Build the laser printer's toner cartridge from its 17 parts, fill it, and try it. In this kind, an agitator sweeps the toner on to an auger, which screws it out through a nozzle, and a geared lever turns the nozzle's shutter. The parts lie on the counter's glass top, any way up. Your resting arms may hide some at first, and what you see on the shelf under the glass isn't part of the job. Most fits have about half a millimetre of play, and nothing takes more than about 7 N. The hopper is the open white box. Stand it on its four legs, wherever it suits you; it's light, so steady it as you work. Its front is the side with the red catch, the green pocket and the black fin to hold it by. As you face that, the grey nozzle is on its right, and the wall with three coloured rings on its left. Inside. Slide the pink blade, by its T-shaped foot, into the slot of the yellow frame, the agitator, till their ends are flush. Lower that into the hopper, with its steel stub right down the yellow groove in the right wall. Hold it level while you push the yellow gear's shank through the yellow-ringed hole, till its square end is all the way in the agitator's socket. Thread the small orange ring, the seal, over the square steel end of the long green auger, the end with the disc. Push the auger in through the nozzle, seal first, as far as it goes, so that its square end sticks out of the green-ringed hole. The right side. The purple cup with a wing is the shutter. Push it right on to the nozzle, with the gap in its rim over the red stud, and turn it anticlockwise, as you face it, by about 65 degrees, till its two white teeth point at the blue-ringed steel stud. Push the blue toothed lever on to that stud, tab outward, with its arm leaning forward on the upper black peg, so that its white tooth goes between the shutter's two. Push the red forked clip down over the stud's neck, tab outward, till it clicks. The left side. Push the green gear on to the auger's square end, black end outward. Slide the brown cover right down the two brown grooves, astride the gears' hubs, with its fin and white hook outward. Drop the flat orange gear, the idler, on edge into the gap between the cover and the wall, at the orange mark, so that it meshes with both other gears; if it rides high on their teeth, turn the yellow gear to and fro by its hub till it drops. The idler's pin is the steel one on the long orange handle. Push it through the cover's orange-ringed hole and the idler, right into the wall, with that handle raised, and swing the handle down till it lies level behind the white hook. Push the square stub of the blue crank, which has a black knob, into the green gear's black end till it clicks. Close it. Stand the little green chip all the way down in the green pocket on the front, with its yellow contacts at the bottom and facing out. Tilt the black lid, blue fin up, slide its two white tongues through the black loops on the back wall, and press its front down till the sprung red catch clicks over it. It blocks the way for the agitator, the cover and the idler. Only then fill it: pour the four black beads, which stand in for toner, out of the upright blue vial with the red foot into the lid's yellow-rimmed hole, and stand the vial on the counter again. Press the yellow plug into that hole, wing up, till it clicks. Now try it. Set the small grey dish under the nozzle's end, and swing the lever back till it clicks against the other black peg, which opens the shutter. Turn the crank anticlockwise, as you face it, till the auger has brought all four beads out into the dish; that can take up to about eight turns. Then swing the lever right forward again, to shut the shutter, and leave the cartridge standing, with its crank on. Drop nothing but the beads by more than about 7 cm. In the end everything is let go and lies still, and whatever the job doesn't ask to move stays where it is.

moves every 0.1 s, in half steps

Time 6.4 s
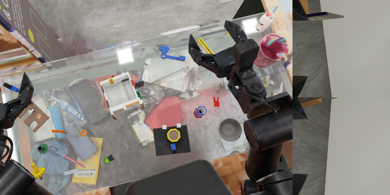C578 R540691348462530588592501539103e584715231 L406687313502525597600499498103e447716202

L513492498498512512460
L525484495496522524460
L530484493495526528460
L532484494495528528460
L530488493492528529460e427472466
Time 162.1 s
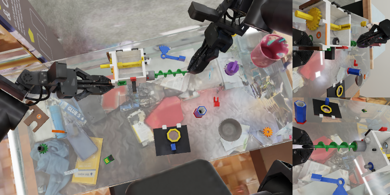C578 R536726322457575450491551585007e595621297 L472724309586549510512500401007e394664225

R492500499
R490500498
R490500498
R490498498
R490498498
R490498498
R490498498
R490498498
R490498498
R492498499
R492498499
R493498497
R493498497
R492498499
R492498499
R498498498
R504498499
R506498499
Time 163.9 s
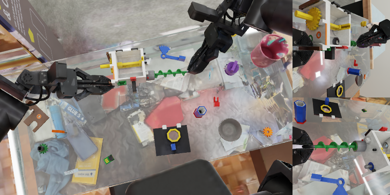C578 R536726322457575450491551585007e595621298 L472724309586549510512500401007e394664225

R506498499
R504498501
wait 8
R498500502498498498495
R495500503496496497495
R494504501
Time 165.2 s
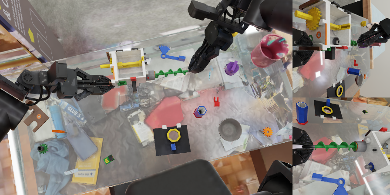C578 R536725323458575449490552585007e594621298 L472724309586549510512500401007e394664225

R494504499
R497504495
R497504495
R497502495
R497502493
R497502495
R497502495
R496502497
R496502497
R496502497
R494504497
R494504497
R497504495
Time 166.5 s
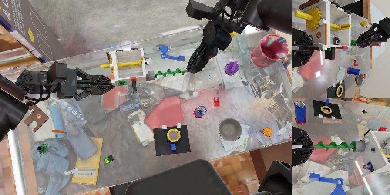C578 R535725323458575448490553584007e593621298 L472724309586549510512500401007e394664225

R499502496
R499502496
R497502495
R496502497
R496502497
R499502496
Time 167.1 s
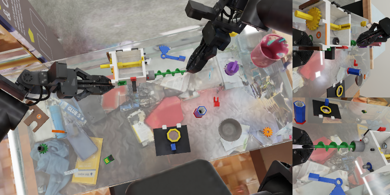C578 R534725322458575448490553584007e593621298 L472724309586549510512500401007e394664225

R499502496
R499502496
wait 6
R494500499
R488500500
R486500499
R486502497500500502495
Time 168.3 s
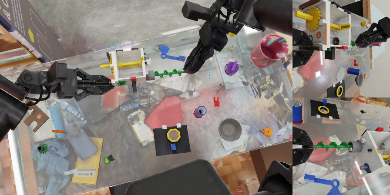C578 R532725322458575448490553584007e592621299 L472724309586549510512500401007e394664225

R490502500
R496502499
hold
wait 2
R484500499
R470500496
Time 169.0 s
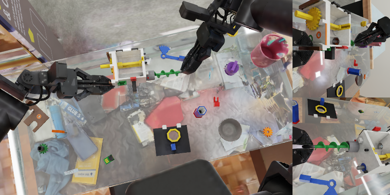C578 R529726321458574448490553584007e590622299 L472724309586549510512500401007e394664225

R462500495
R462500495
R462500495
R462502495
R466502496
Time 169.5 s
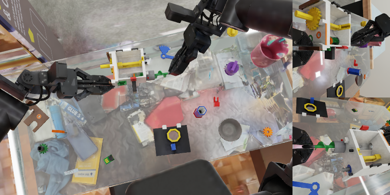C578 R519726320458574448489553584007e585622301 L472724309586549510512500401007e394664225

R472500497
R478500498
R486500499
R490502500
R488502500
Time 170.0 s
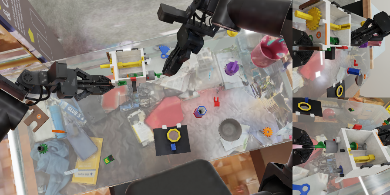C578 R515726320458574448489553584007e582622301 L472724309586549510512500401007e394664225

R486500499
R486500499
R486500499
R490500498
R496500499
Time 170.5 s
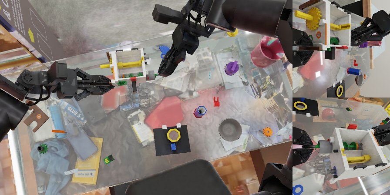C578 R512725319458574448489553584007e580622301 L472724309586549510512500401007e394664225

hold
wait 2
R500500500500502500514
R500500500500502500509
R500500500500500500507
hold
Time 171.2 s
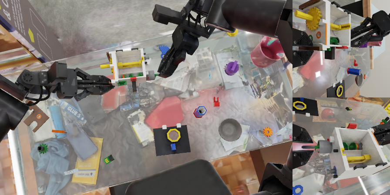C578 R511726319458574448490553584015e580622301 L472724309586549510512500401007e394664225

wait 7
R514500503
R524500503
R528500503
R522498502
R516500501
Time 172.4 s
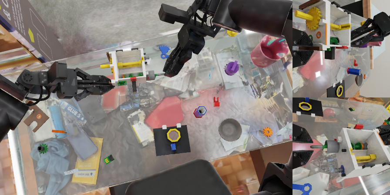C578 R516726320458574448490553584015e583622301 L472724309586549510512500401007e394664225

R515504499
R515504499
R516504499
R515504499
R508502500
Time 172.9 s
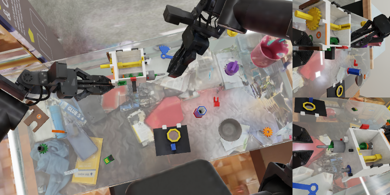C578 R519727319458574448490553584015e585622301 L472724309586549510512500401007e394664225

hold
hold
hold
R502500498500500500486
R502500498500500500486
R500500500500500500492
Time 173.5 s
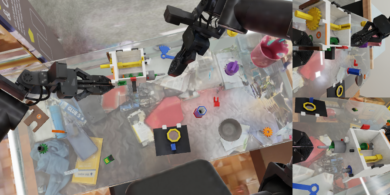C578 R520727319458574448490553584000e585622301 L472724309586549510512500401007e394664225

hold
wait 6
R490500500
R478500498
R482500497
R487502495
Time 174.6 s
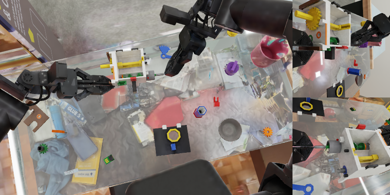C578 R517727319458574449490553584000e583622301 L472724309586549510512500401007e394664225

R484502497
R483502495
R491502496
R491502496
R486502497
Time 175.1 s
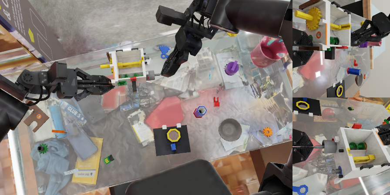C578 R513727319458574449490553584000e581622301 L472724309586549510512500401007e394664225

R490502498
R492502499
R490502498
R493502497
R494500497
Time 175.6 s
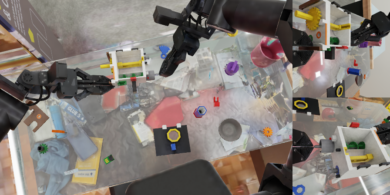C578 R512727319458575449490553585000e580622301 L472724309586549510512500401007e394664225

R494500497
R494500497
R494500497
R494500497
R494500497
R494498497
R494498497
R494498497
R494498497
R494498497
R494498497
R524496501502498502540
R554494504502498500540
R549496507500502498540
R541462508509490496528
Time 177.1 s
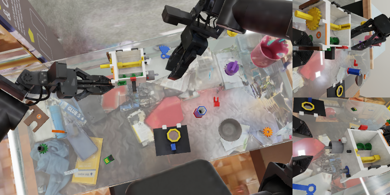C578 R519726319459575449488551585042e585620300 L472724309586549510512500401007e394664225

R546428507520476492516
R544422514526472493508
R543434510526472493500
R545454509524472490500
R545466509524472490500
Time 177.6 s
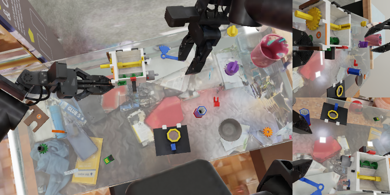C578 R530711321478588458468534588054e589606293 L472724309586549510512500401007e394664225

R546480507524472490500e525470476
R544488506524472490500e527474477
R540492506524474492500
R542494506524472492500
R544496506524472492500
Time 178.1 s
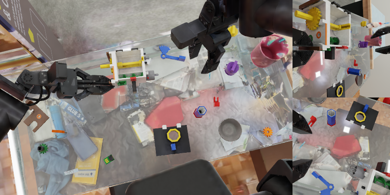C578 R540709323494597475447518583054e593599287 L472724309586549510512500401007e394664225

R544498506524472492500
R544498504524472490500
R544496504522474490500
R544496504522474490500
R544498506524472490500
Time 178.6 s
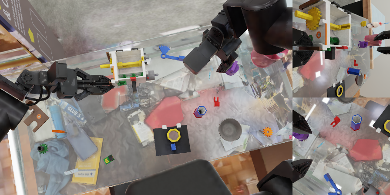C578 R550709325506600497428506569054e596592280 L472724309586549510512500401007e394664225

R544498504524472492500
R544496504524472492500
R544500504522474490500
R544502504522474490500
R544508502524472490500e524490472
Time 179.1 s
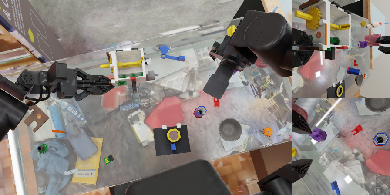C578 R560710327511597522412500547054e600587273 L472724309586549510512500401007e394664225

R544514502524472490500e521494475
R541530500522474492500
R539536499520478494500
R532530494511486494500
R526528493507490495500
